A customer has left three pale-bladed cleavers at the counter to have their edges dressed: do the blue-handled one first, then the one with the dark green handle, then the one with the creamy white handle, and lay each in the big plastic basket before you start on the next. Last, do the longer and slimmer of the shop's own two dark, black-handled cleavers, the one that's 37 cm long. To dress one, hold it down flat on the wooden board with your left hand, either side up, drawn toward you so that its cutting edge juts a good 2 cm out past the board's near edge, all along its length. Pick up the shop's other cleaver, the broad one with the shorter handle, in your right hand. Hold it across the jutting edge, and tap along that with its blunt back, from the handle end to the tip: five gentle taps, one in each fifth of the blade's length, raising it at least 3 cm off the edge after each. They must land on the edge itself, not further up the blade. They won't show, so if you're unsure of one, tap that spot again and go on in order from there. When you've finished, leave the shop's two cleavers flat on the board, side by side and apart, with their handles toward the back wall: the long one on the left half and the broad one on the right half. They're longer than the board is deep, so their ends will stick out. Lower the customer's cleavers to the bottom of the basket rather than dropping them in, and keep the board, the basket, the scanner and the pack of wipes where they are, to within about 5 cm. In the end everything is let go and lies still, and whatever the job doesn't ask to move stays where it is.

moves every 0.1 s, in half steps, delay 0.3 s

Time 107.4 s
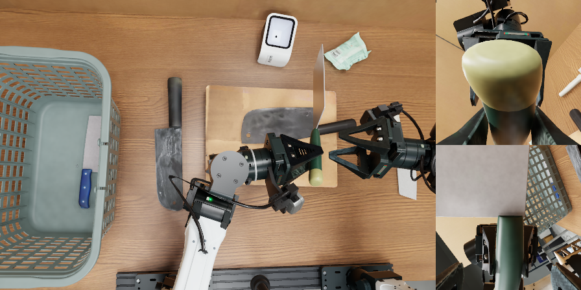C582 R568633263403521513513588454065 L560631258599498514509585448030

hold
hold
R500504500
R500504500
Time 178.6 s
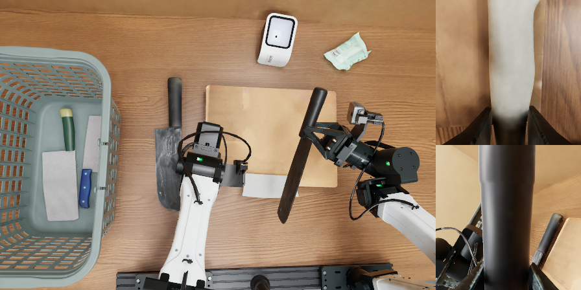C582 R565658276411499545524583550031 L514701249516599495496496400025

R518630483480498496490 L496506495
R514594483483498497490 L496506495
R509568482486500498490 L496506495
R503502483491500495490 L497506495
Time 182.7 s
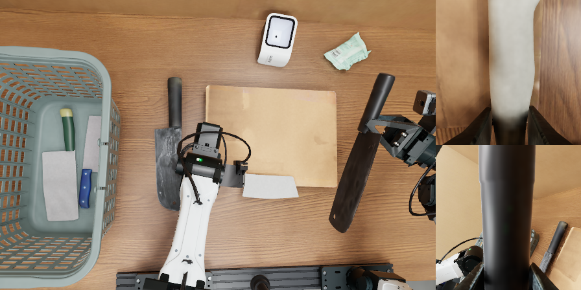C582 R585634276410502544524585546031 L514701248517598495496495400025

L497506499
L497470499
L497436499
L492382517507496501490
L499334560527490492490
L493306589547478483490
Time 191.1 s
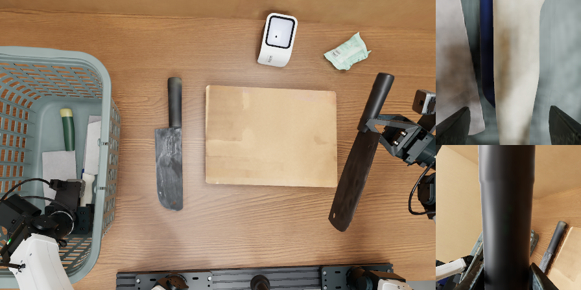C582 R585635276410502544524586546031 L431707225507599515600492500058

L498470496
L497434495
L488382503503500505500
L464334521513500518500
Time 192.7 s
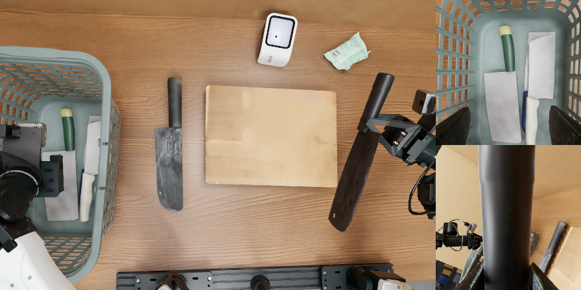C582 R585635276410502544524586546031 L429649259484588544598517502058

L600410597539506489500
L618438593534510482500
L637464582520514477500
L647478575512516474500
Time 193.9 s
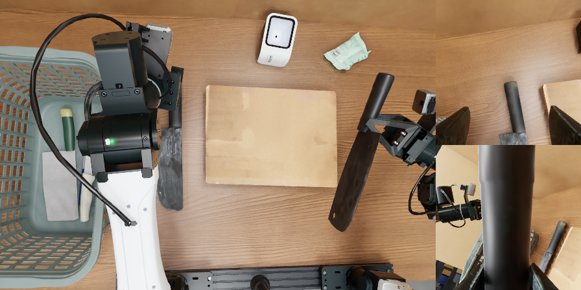C582 R585635276410502544524586546031 L487640299512579560599497485058

L484630481452478511510
L479638470449480515500
L480628465453482517500
L480616461456484518500
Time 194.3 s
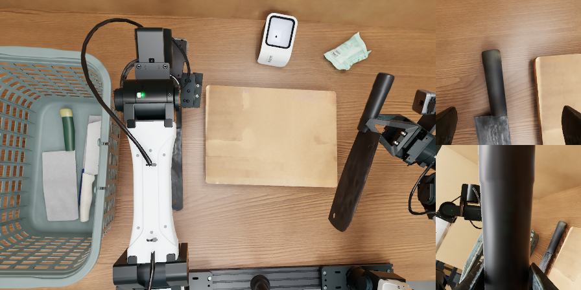C582 R585635276410502544524586546031 L492664298513593534599489492077

L482570471472490515500
L486532484487494510500
L489502494497496508500
L489496496499496507500
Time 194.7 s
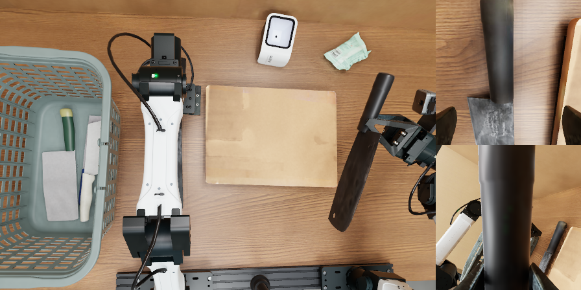C582 R585635276410502544524586546031 L491686292505600508600495502078

L492494497
L492494497
L495494498
L496494500
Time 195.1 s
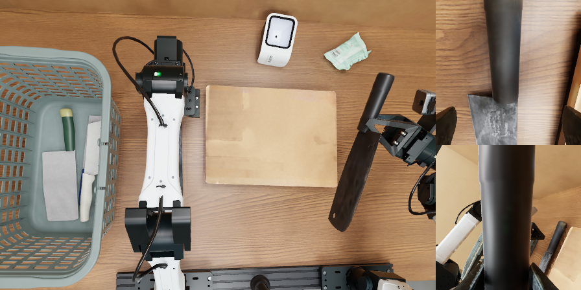C582 R585635276410502544524586546031 L490689291502600505600497504078

L498494501
L499494503
L501494502
L502494504
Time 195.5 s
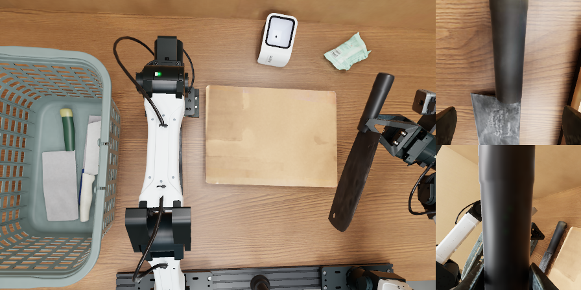C582 R585635276410502544524586546031 L489689291500600505600499505078

L502494504
L502494504
L500494504
L500496504
L499516507497500499500
L497538508490500498500
L496576511488500499500
L497612512486500498500
L497614508490500498500
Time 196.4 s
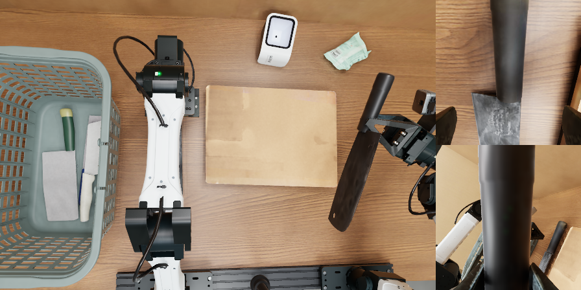C582 R585635276410502544524586546031 L489688292500600505600500505078

L496606500490500498500
L496584491490500498500
L495574489490500498500
L496558486490500498500
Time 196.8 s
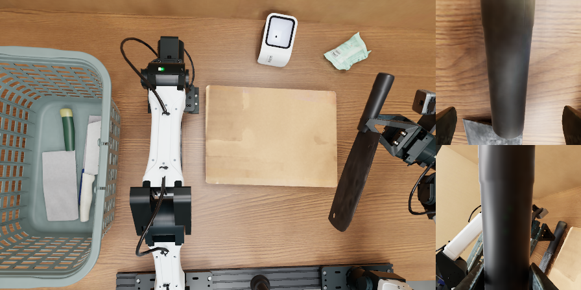C582 R585635276410502544524586546031 L489701295500600502600500505078

L497546484490500498500
L497536484490500498500
L497534484493500499500
L495532485493500499500
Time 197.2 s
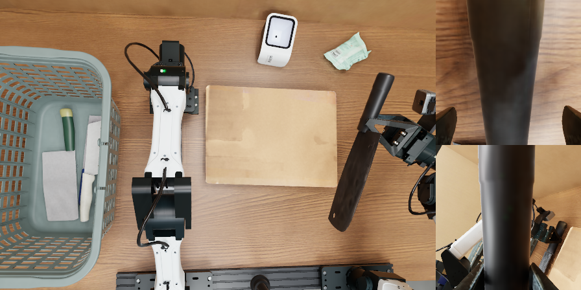C582 R585635276410502544524586546031 L489707296500600502600500505078

L497532484492500497500
L496524486493500499500
L498518492
L499510494
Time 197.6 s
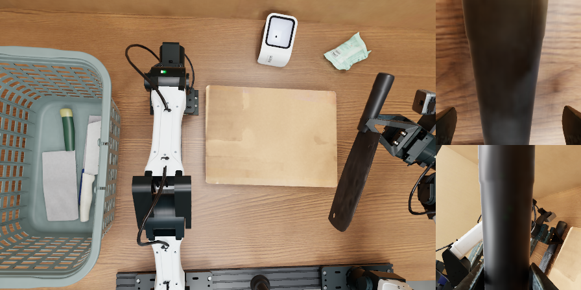C582 R585635276410502544524586546031 L489709296500600501600500505078

L499504498
hold
hold
hold
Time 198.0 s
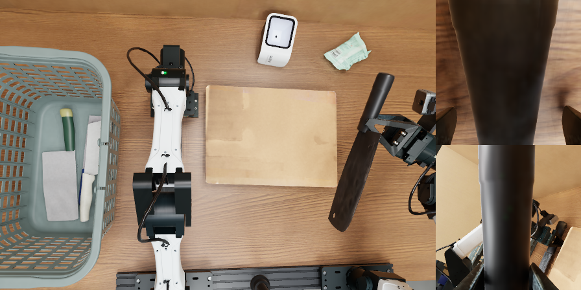C582 R585635276410502544524586546031 L489712294500600498600500505078

L501498502500500500460
L500498500500500500460
L501498502500500500460
L501500502501500497460
L501498502501500497461
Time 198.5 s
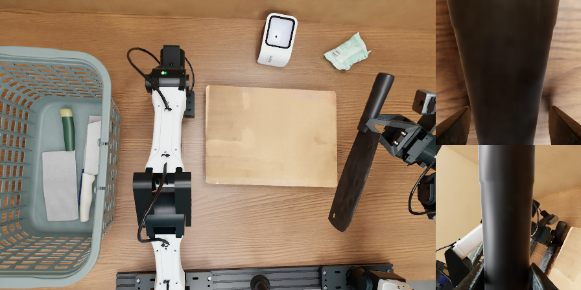C582 R585635276410502544524586546031 L489712294500600498600500505049

L503498501501500497461
hold
hold
hold
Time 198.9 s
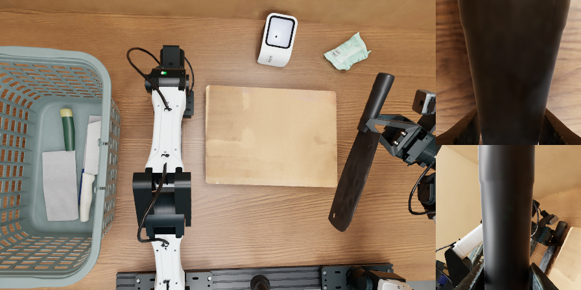C582 R585635276410502544524586546031 L489712294500600498600500505040

hold
L503480501
L503462501
L503436503
L502410508
L496388524512500503490
L494372540520502504490
L496376524516496506490
L500390504511492506490
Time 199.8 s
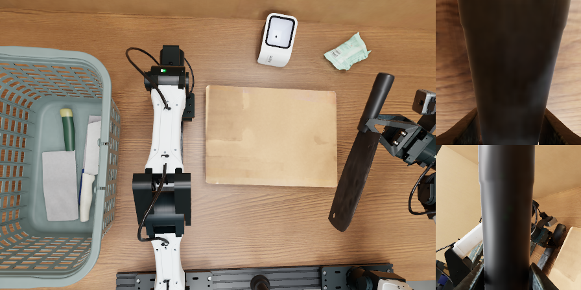C582 R585635276410502544524586546031 L490708290502600491600498505040

L504408480504480509490
L506408471503468512490
L513402465508452518490
L521394459511442524490
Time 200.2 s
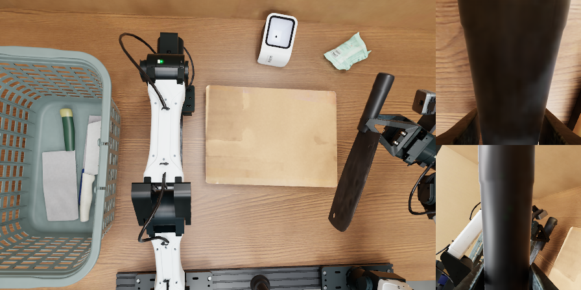C582 R585635276410502544524586546031 L490697291502599490600498506040

L522392448513432529490
L520392444517424532490
L514404440520418535490
L512414441523414536490
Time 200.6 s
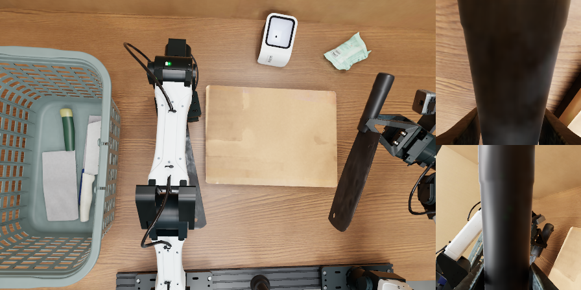C582 R585635276410502544524586546031 L493695283500598482597505525040

L513424437527410534490
L515430432529406533490
L524436423531402528490
L530442418532398522490
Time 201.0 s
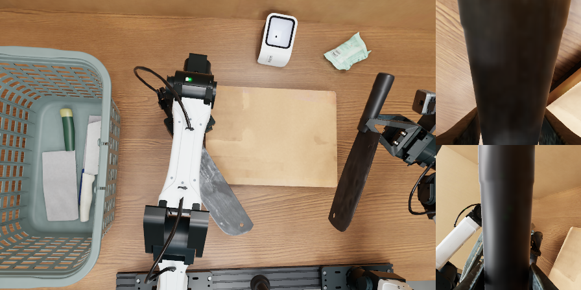C582 R585635276410502544524586546031 L499690272493598480580518558040

L543460423531402510490
L553478429528408498490
R478510506 L546496452524430489490
R459520512 L538508469516450486490
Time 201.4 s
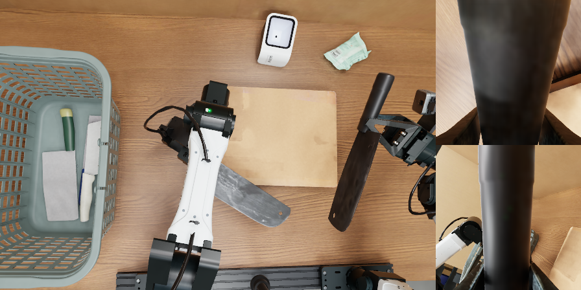C582 R585635276410502544524586546031 L505688258489598482545521587040

R419544520496500500490 L521506488514470491490
R384566525491500500490 L512502497513482494490
R362582520487502501490 L507494501512490497490
R355588516486506502490 L506490504511494499490
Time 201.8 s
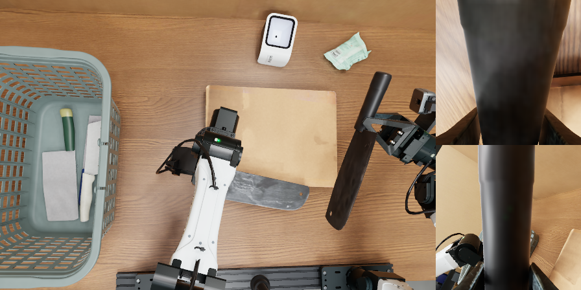C582 R582635277410501543524584548031 L511695250497599486515514598040

R359586506487512501490 L504482505511496499490
R364582497488514499490 L504476505511496499490
R391568493495516498490 L504474505509498500490
R413556494501518497490 L505472506509498500490
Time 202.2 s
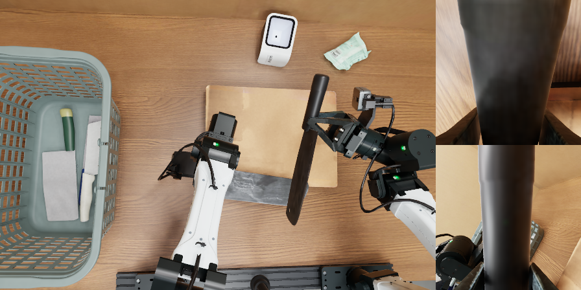C582 R557647278407502537521586547031 L512699249498599487511513599040

R455534503503516497490 L505470506511498499490
R484518508501514497490 L505470506511498499490
R500504509504510498490 L503472507511498499490
R503500507504508500490 L501474506509498500490
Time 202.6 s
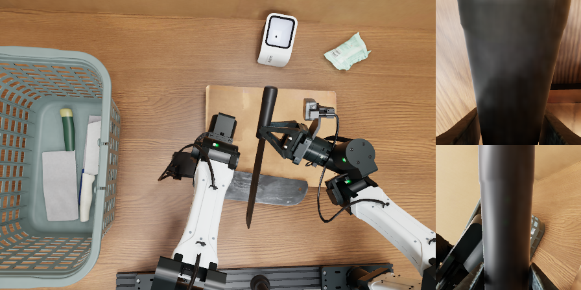C582 R538658275408505539523587544031 L512700249498599487511513599040

L500482504
L499490503
L499496503
L499496503
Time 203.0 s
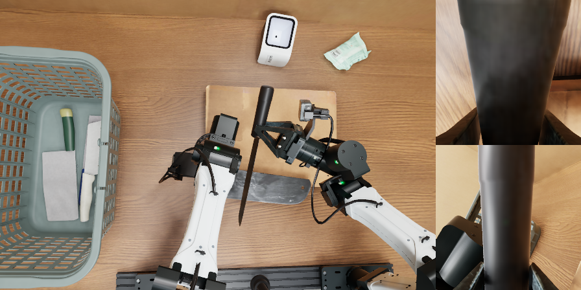C582 R537659276410505543525587543031 L513697249499600491510509599040

R497500497 L500496504
R497500497 L500496504
R497500497 L500496504
L500496504
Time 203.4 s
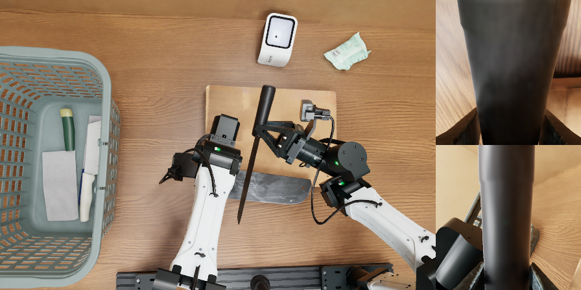C582 R537660276410505544526586543031 L513697249499600491510509599040

L500496504
L500496504
L500498504
L500498504
R495510498 L501508506498500496490
R493518499504502498490 L502518508495498494490
R493518499 L502530504493498494490
R498514501 L502542499493500494490
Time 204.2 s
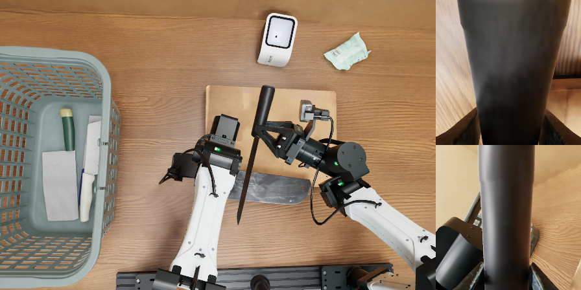C582 R537660276410504544526586544031 L512696249499600491510509599040

R500528504 L502542495491500495490
R498548505 L499542487489500496490
R502578504 L497542479486500498490
R507594501494502496490 L496542478484500499490
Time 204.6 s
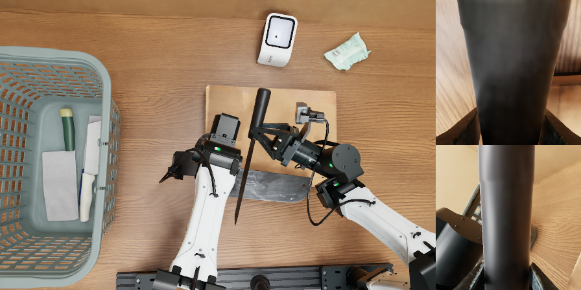C582 R536662275410504544526585545031 L513696251500600494510506599040

R513586500495500498490 L495538476484500499490
R518576501 L496532478484500499490
R516552501 L497524479486500498490
R512540503498502492490 L496518482488500499490
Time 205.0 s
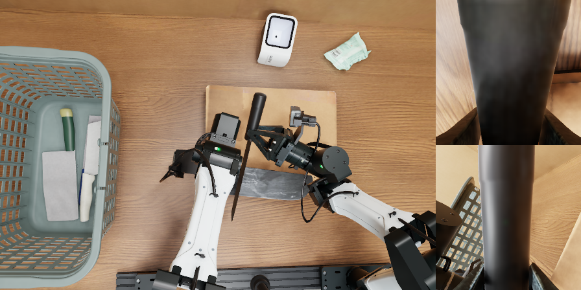C582 R535673275410503544526585546031 L513697252500600495510505599040

R509482505501504488490 L496516482490500498490
R505426506504504489490 L496516482490500498490
R531384505512504492490 L496516482488500499490
R560338505523504502490 L496516482490500498490
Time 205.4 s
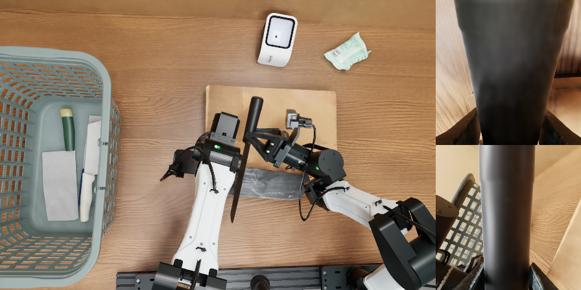C582 R535678274409502542522588543031 L513698252500600493510507599040

R566400505523502507490 L496516486493500499490
R564490499516500506490 L496516491493500499490
R540570492 L497512495
R524608489489496496490 L499508498
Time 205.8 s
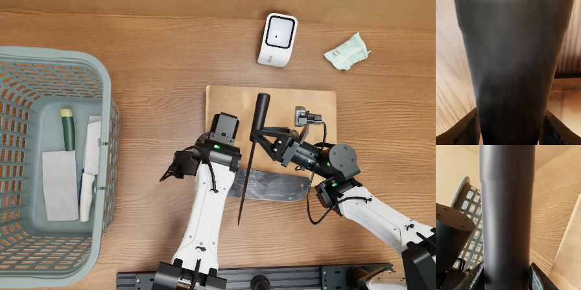C582 R540667275411507545528586542031 L513699250501600491510509599040

R519600493489496496490
R521578497
R519542502
R517534503501502493490
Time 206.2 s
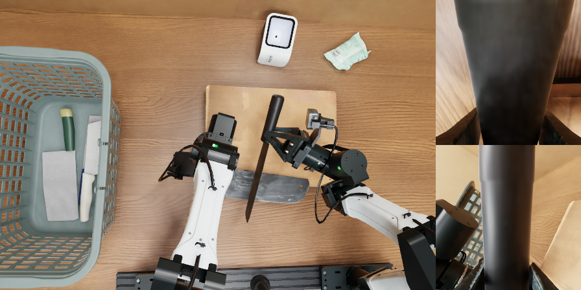C582 R546674274411503545526585546031 L513700250502599489510511599040

R511476504504502489490
R504422505507502490490
R532378503513502494490
R559338504523502502490
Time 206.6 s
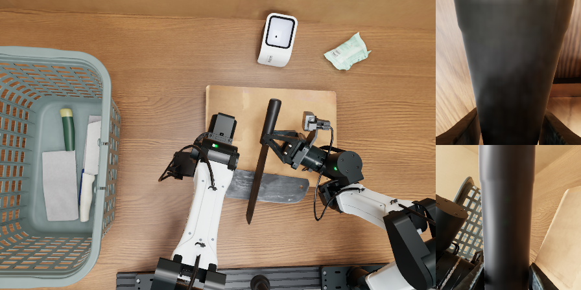C582 R546678274410503543523588541031 L513700250502599489510511599040

R568408504522502505490
R560498501515500504490
R536572492
R522610490489494496490
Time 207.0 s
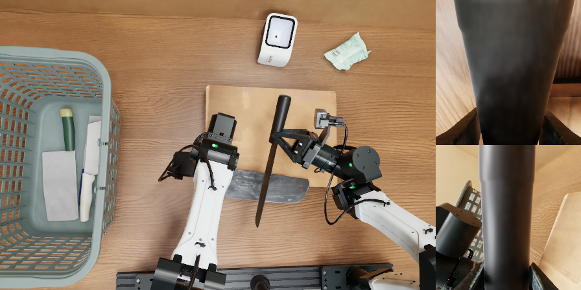C582 R551666274411507545528587541031 L513700250502599489510511599040

R520600491490496498490
R522578494
R519546498
R515536500498500492490
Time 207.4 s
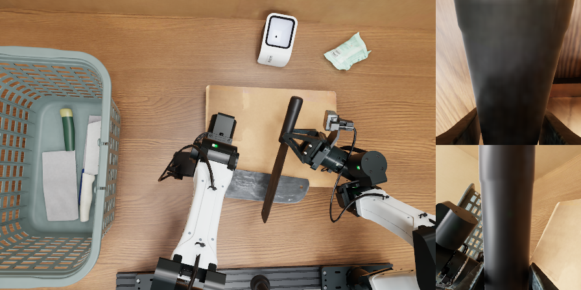C582 R557674274411503545526585546031 L513700250502599488510511599040

R510472502505502491490
R503416503507502490490
R532370503517502494490
R559340504527502501490
